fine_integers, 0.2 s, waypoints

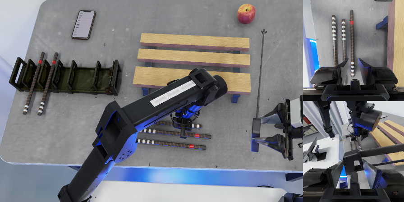R 212 -217 164, 6 85 -53, 95 -22 -24, 56. L 284 0 58, 3 30 -95, 100 -9 0, 30. Camera -16 0 863, 41 10 -91, 5 -99 -9
21237,-21702,16433,-18351,-12706,-7845,5615,28415,28,5751,-21560,-19672,-3294,3026

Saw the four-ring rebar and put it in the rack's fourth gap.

21232,-21706,16419,-18355,-12722,-7846,1553,28209,541,5546,-21282,-19557,-3418,3028
